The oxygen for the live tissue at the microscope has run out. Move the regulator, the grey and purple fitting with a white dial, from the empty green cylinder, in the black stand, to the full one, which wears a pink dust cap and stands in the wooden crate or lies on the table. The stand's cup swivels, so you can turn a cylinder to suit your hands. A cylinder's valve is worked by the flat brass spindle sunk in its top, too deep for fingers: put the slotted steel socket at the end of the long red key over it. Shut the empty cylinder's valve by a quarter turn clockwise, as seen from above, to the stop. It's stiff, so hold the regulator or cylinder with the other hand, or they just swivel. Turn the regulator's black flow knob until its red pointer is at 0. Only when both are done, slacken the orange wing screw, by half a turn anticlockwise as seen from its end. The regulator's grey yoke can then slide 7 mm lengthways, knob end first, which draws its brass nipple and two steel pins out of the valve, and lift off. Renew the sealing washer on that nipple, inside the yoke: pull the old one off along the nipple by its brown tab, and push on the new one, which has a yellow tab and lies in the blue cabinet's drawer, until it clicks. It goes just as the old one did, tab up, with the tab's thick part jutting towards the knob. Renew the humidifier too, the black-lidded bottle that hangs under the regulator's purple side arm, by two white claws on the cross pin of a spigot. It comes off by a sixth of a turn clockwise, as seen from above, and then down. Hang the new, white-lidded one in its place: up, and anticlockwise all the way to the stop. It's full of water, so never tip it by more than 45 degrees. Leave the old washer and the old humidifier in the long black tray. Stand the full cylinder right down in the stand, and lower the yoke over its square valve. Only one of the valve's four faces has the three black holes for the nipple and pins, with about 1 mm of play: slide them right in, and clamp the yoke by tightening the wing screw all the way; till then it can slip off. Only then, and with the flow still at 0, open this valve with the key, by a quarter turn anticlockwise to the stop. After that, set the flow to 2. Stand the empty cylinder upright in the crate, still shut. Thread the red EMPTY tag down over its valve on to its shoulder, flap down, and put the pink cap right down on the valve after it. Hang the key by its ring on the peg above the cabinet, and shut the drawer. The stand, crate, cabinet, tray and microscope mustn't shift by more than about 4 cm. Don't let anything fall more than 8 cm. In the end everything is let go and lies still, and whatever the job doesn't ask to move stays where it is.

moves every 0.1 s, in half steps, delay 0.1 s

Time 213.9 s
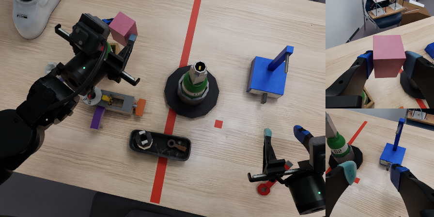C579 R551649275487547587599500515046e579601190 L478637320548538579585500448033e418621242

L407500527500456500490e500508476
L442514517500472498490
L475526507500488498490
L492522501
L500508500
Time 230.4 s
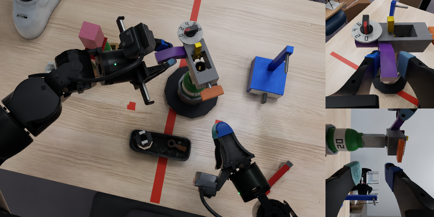C579 R524659278466501594500400501032e565625195 L503645309586542530533499406018e424620256

L500516498
L503514495
L503516495e499492508
L504512497e499492508
L500506500
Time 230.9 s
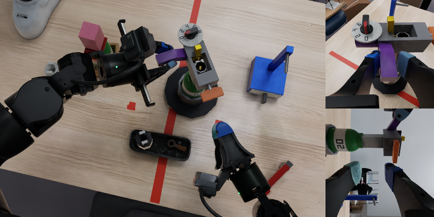C579 R524659278466501594500400501032e565625195 L504648309586541530534499406018e424620256

hold
hold
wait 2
L498504502
L499508504
L501514504
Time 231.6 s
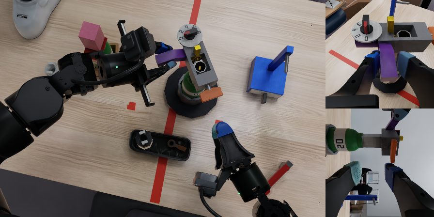C579 R524659278466501594500400501032e565625195 L503649309586542530534499406018e425619257

L502518500
L504518497
L502520498e503496508
L501522496e504496509
L500522498
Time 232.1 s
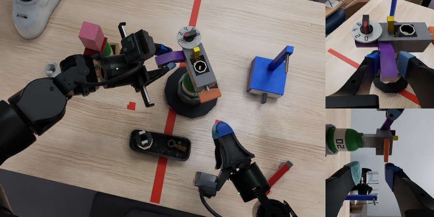C579 R524659278466501594500400501032e565625195 L503653309586542530533499406018e425619257

L500516502
L500520500498500502490
L502514498
L502506498
L502504498
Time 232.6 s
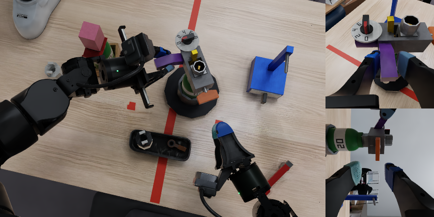C579 R524659278466501594500400501032e565625195 L503656310585542530534499406018e426620258

L502504498
L504504497
L504504497
L502502498
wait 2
L503502495502500500490
L505502493
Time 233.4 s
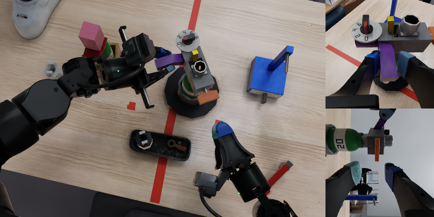C579 R524659278466501594500400501032e565625195 L503656310585542530534499406018e426620258

L505498493
L504498497
hold
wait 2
L503498493
L502500487
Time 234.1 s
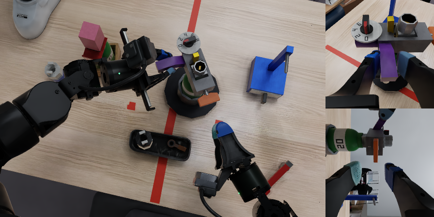C579 R524659278466501594500400501032e565625195 L504657309585542530534499406018e426620257

L502500489
L499500496
hold
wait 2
R491498518
R482496536502502500500
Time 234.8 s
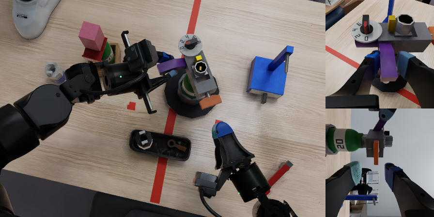C579 R524659279466501594500400501032e565626195 L504656307586542530534499406018e426620257

R478492549
R477494551
R484494544
R486494533
R491496518500500500468
